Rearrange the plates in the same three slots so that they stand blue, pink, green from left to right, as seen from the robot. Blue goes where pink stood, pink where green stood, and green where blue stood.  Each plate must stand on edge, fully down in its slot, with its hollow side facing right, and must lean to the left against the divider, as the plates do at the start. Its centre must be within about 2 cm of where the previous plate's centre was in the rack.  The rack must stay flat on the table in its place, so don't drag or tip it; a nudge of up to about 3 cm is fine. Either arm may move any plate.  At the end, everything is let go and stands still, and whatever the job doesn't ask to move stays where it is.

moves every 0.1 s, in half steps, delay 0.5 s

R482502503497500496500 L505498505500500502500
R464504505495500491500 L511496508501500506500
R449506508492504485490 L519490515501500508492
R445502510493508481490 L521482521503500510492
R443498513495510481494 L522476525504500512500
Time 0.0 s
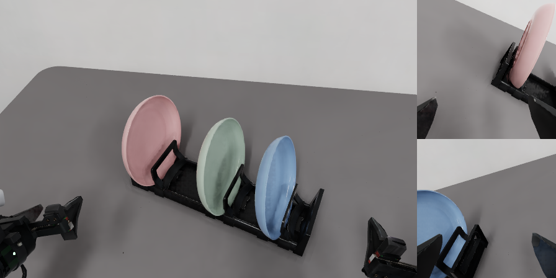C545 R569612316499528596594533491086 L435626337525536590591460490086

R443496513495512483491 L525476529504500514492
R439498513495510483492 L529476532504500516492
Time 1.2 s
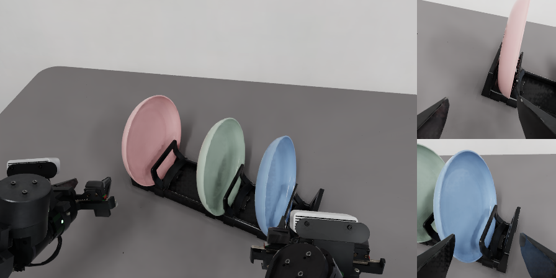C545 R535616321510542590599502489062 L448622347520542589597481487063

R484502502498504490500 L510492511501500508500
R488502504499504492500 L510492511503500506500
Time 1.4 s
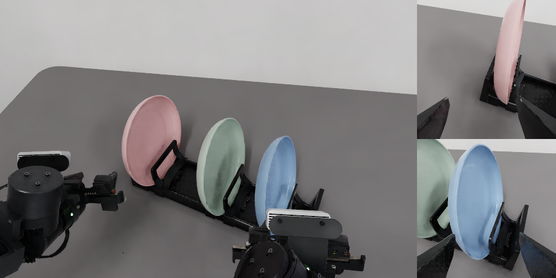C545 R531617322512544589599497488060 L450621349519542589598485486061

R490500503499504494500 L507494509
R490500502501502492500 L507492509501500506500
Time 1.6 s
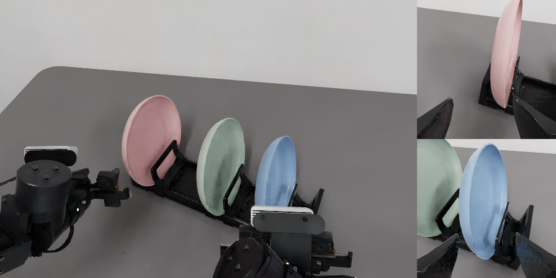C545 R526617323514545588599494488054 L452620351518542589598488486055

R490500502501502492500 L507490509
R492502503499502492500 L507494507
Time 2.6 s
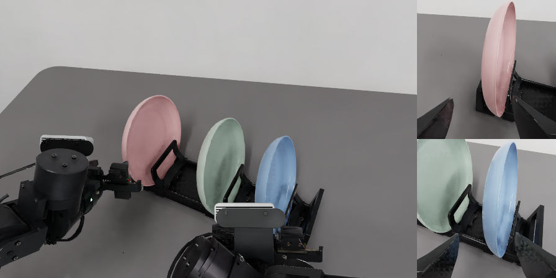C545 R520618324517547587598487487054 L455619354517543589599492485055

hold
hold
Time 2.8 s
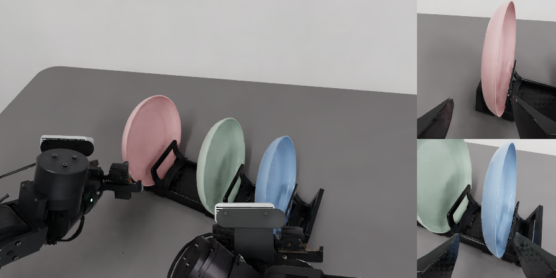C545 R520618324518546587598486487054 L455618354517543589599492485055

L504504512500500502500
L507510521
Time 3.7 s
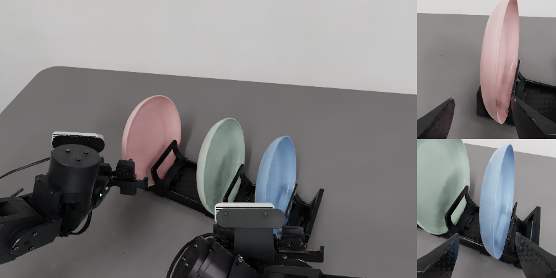C545 R520617324519546587598486486054 L457622359515544588599496486052

L511506531504502499492
L507504519
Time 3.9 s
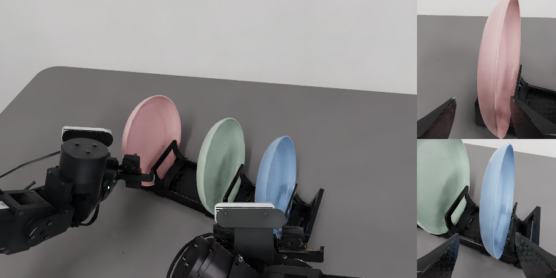C545 R520617324519546587598486486054 L459623364515543589599497485047

R502506510 L503500510502502500466
R503512522 L503500506502502500468
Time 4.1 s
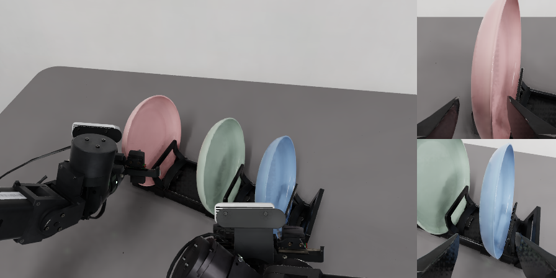C545 R520617324519546587598486486054 L460626368514543589599499485042

R506524542501500504495 L504498501502500500482
R507534558499498506495 L498504500501498504491
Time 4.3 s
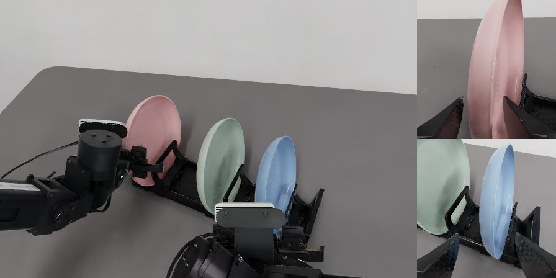C545 R520617324519546587598486486054 L461627373513542590599500485035

R505534562499496508491 L498502500503498506491
R503530560501494508493 L500500500503498510491
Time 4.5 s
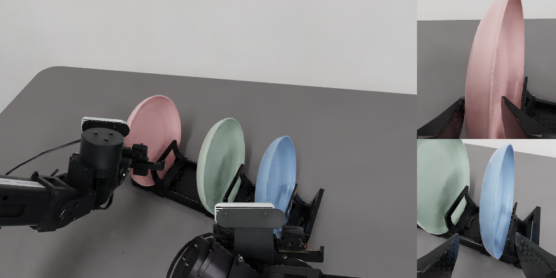C545 R520618324519546587598486486054 L461627374513542590599501485019

R500524553503494506488 L500496498503498510491
R499520545503496506491 L500492498503498510491
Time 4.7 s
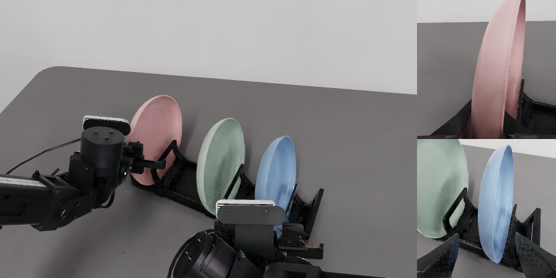C545 R522619328520545587598486484052 L462626374515541590599500484011

R496514529501496506492 L496476501503498508491
R495510517501494504500 L492460501503498508491
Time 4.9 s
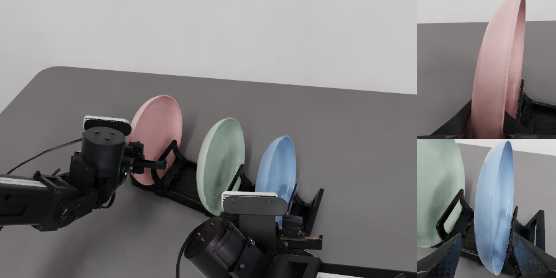C545 R524623334520546587598488483047 L462626374514541590599501484011

R495506509498494502466 L489438506
R494504503498496502468 L487424508
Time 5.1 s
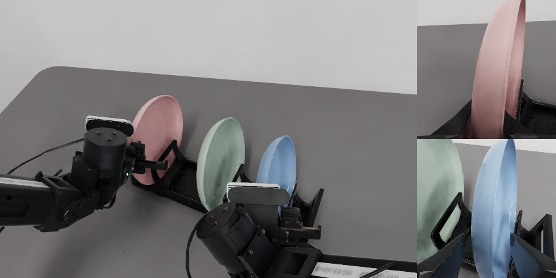C545 R525625339520545587598490483040 L463626374513540591599504484011

R494504501498496502482 L491448505
R500504500500498500490 L489452506
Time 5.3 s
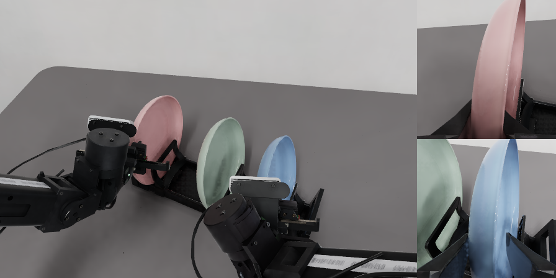C545 R525626341519545587598491483035 L463625374512540591599506484011

R500500500500500502490 L487444506
R500500500501500504490 L489436508
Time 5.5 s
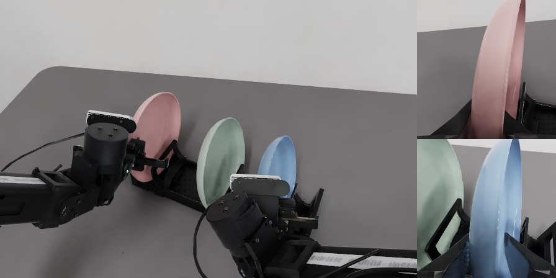C545 R525627343518545588598492484018 L462620374511540591598509484011

R500498500503500506490 L485434510
R502496500503500508490 L479438511
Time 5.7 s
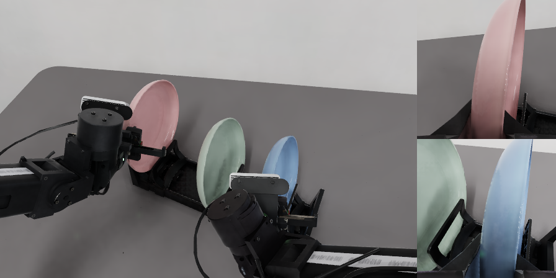C545 R525627343517545588599492485011 L461615375511539592598509485011

R502494500503500508490 L481440509
R500492500503500508490 L476442514
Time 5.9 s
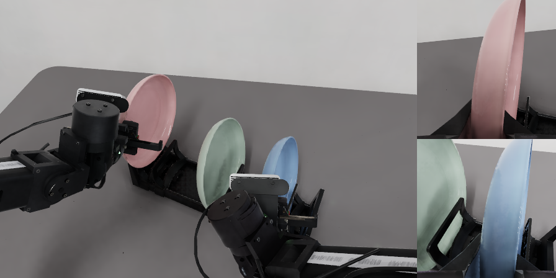C545 R525627343517545588599492485011 L459609375510540591598510485011

R500490500503500508490 L468442517
R500490502503498508490 L474446516
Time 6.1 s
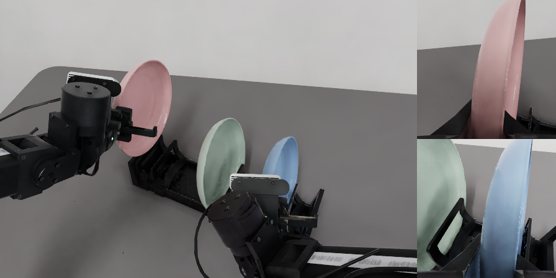C545 R525627343517545588599492485011 L458604376510539591599509486011

R496476503503498508490 L470442517
R492464503505498507490 L468442519
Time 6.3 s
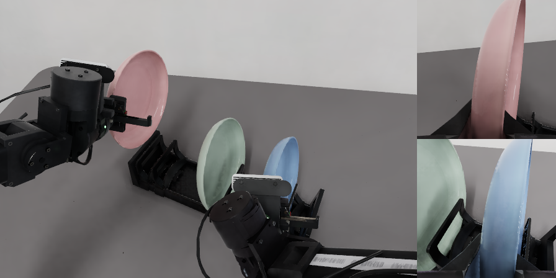C545 R525627343516545588599494485011 L455597378509539592599509486011

R490464503505500505490 L472446516
R487450506 L467442519
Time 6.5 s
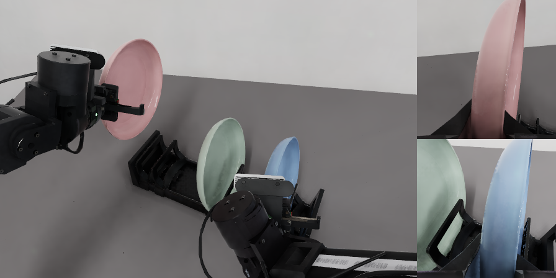C545 R525626343516544588599495484011 L452593379510540591599509485011

R485432508 L459436524
R481408509 L453430525
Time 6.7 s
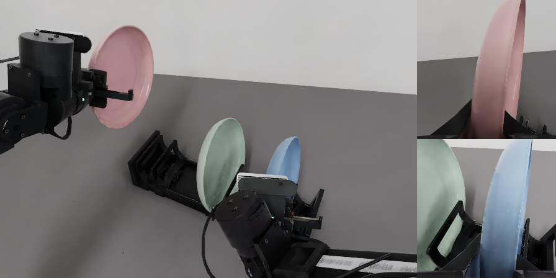C545 R526626343515544588599497484011 L449589380509540591599509486011

R479404509 L457436521
R475414508 L472454514
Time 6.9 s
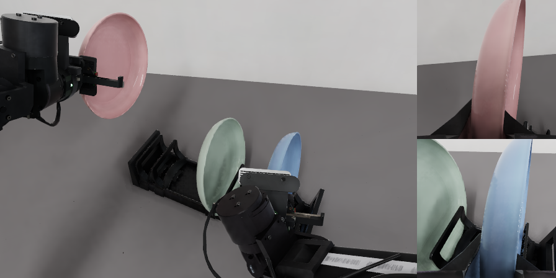C545 R526623343515544589599499484011 L446584382509539591599509486011

R471426508504500497490 L485468510
R469436509 L489474508
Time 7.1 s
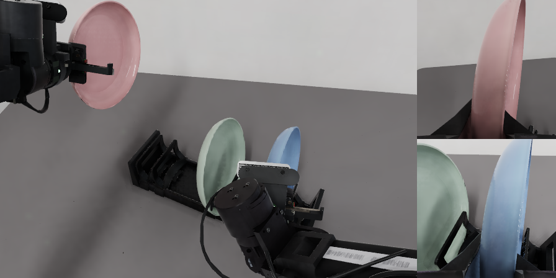C545 R524616344514543589599500484011 L441577385510540591599509486011

R461438512506500497490 L493478505
R455438513508500499490 L497482505
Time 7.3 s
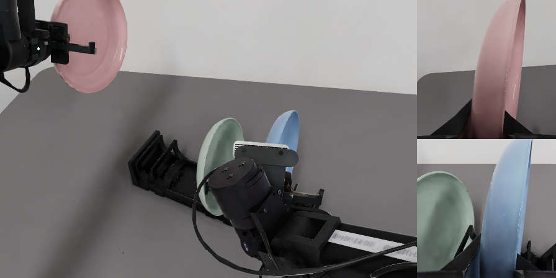C545 R522607345514543589599500484011 L435570388508539592599509487011

R451440513508500497490 L501488504
R467456509 L503490504
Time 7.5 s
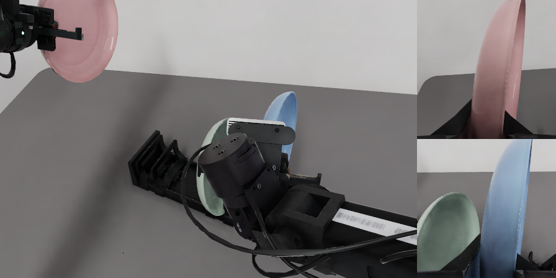C545 R519599346514542590599500484011 L433568389509540591599509486011

R465458507506500497490 L504490501
R455456509506500497490 L504488501
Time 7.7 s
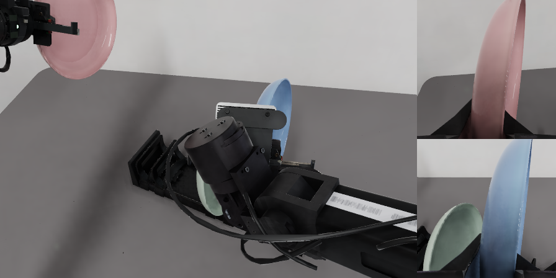C545 R515593348514541590599500485011 L431566389509540591599509486011

R441448509508498499490 L504490501
R458462506506500497490 L504490501
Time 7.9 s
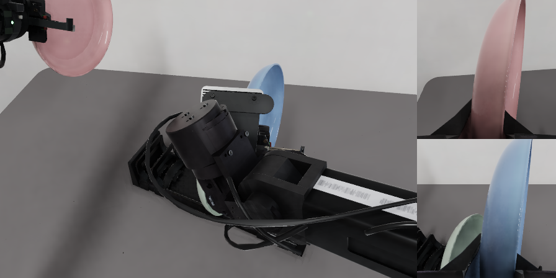C545 R510588349514539591599500485011 L431566389509541591599509486011

R455474509506500497490 L505492503
R441480513508500497490 L502492502
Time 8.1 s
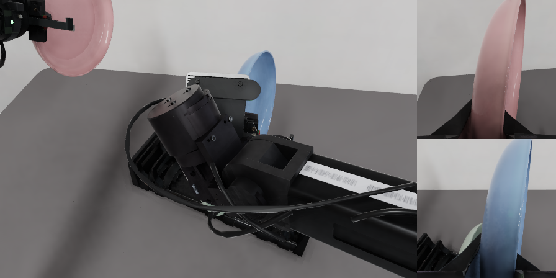C545 R507584350514538592599499485011 L431565389510541591599509486011

R425480513508500497490 L500494502
R451486508506500497490
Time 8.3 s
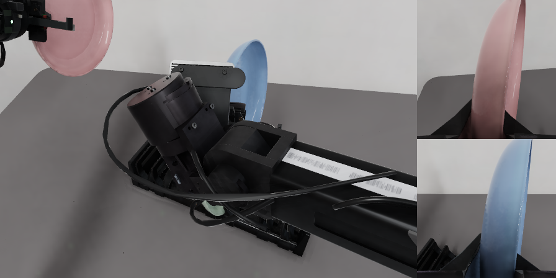C545 R503581351514536592599500485011 L431565389510541591599508485011

R457504511506500497490
R450518520508502497490
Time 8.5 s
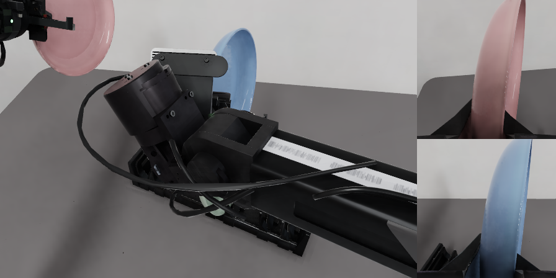C545 R498577352514534593599500485011 L432565389511540591598508485011

R433530526508500497490
R450520516
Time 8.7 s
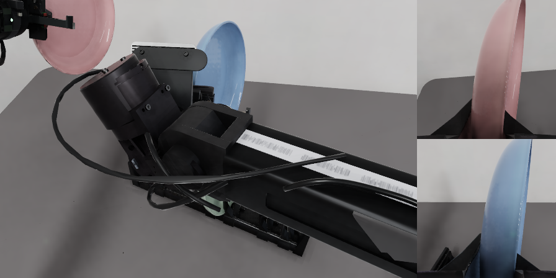C545 R490575354514532594599500486011 L432564390511540591598508485011

R461520520506500499490
R460528526508500501490
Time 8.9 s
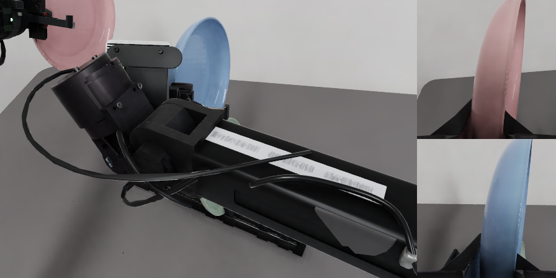C545 R487575354514531594599499486011 L432564390511539591598508484011

R451546534510500498490
R461538526506498499490
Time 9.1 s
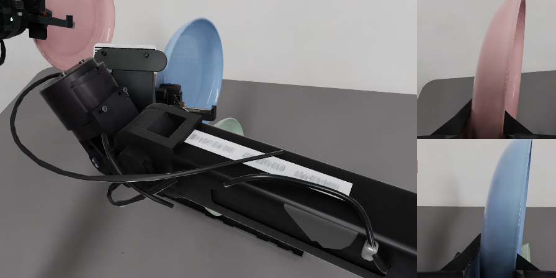C545 R481579357515529595599498486011 L432564390511539591598508484011

R466532527508500501490
R465532534509500503490
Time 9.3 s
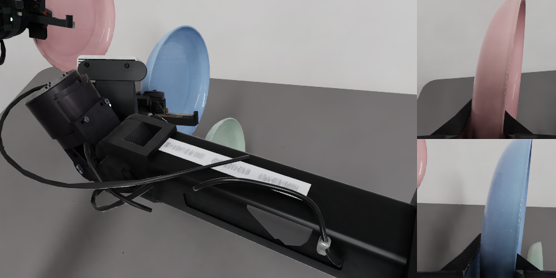C545 R477581358514528595599498486011 L432564390511539591598508484011

R459546537508498501490
R468540529506498497490
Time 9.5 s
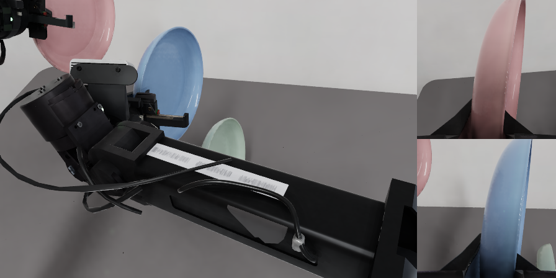C545 R473586361514526596599497486011 L432564390511539591598508484011

R471528525506498499490
R473520524506498501490
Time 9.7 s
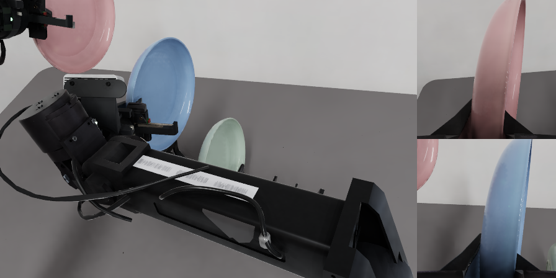C545 R470589364514524596599497486011 L432564390511539591598508484011

R475522522
R479524519
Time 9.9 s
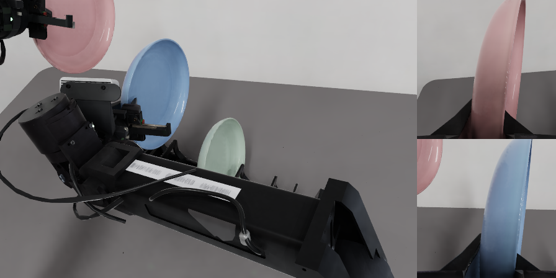C545 R467595367515522596599497486011 L432564390511539591598508484011

R482518515504498501490
R484514513
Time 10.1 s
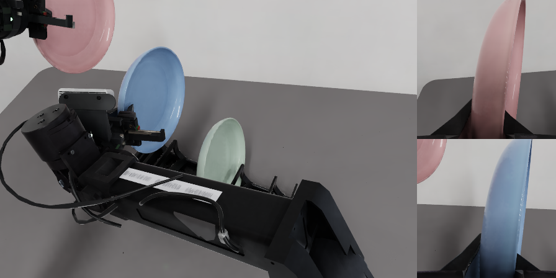C545 R464598369515520597599496486011 L432564390511539591598508484011

R486510512
R487510510
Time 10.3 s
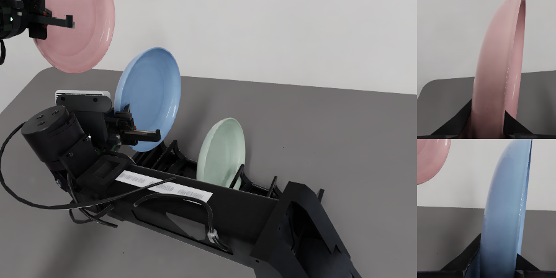C545 R462600371515519597599496486011 L432564390511539591598508484011

R487512510
R485514510502496500490
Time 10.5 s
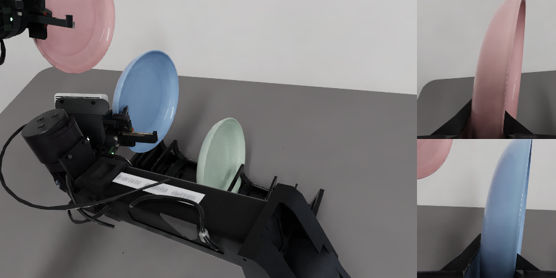C545 R461602373515518597599496485011 L432564390511539591598508485011

R487512508
R489506506
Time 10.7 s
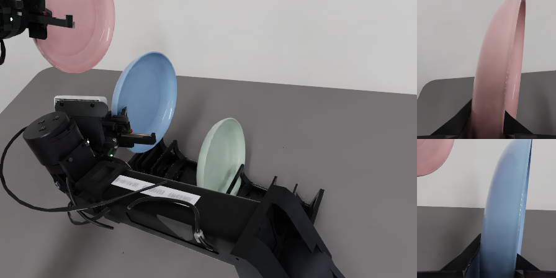C545 R460603373515518597599496485011 L432564390511539591598508485011

R492500503
R492498503
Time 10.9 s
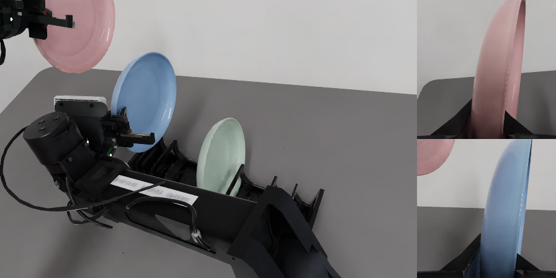C545 R460604374515517597599497485011 L432564390511539591598508485011

R492502503
R492502503
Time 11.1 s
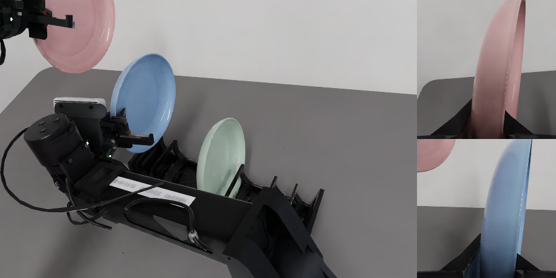C545 R459605375515517597599496485011 L432564390511539591598508485011

R494502501
hold
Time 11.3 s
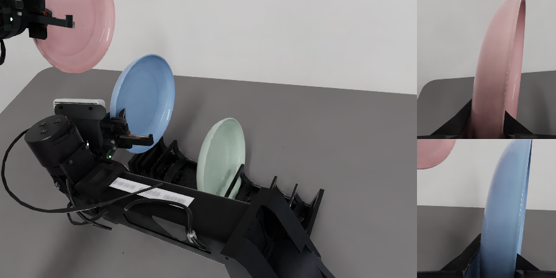C545 R459605375515517597599496485011 L432564390511539591598508485011

hold
hold
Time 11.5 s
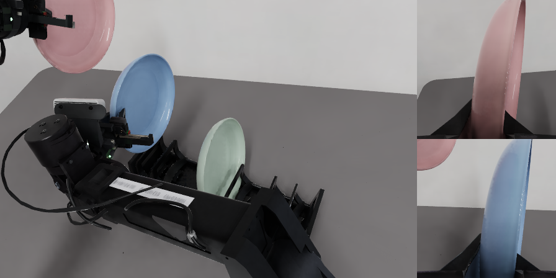C545 R459605375515517597599496486011 L432564390511539591598508485011

hold
hold
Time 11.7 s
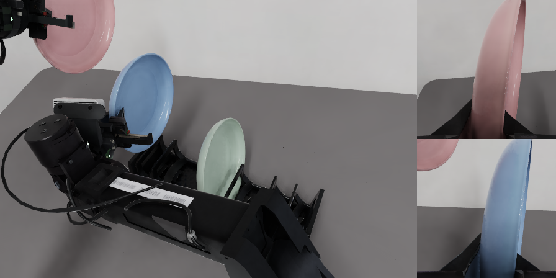C545 R458605375514517598599496486011 L432564390511539591598508485011

R500510498
R500516498
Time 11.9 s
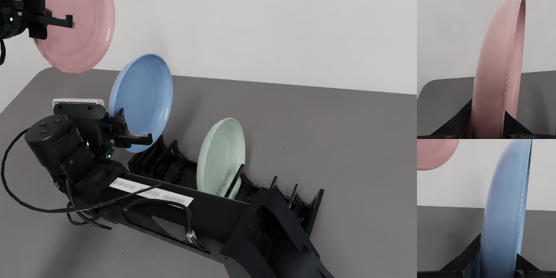C545 R458605375514517598599497487011 L432564390511539591598508485011

R503536493502498500490
R505552491
R509556491
R513548492504500501490
R509532495
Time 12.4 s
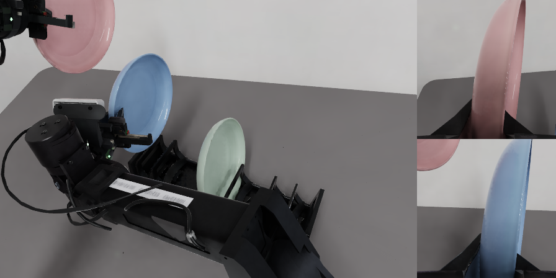C545 R458606375514517598599497487011 L432564390511539591598508485011

R508528497
R508530497
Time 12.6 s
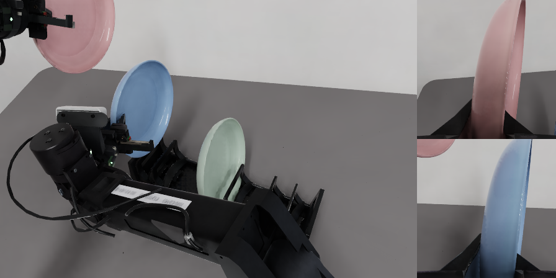C545 R459612374513517598599495487011 L432564390511539591598508485011

R508538499500500498490
R504530499
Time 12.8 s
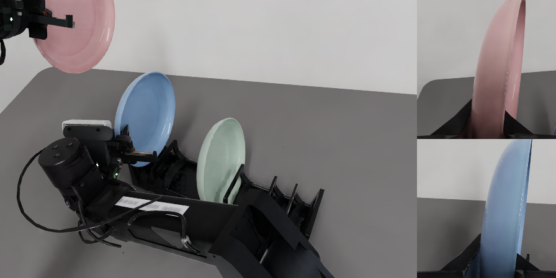C545 R460617373513516598599496488011 L432564390511539591598508485011

R502522500497500496490
R500518500497500494490
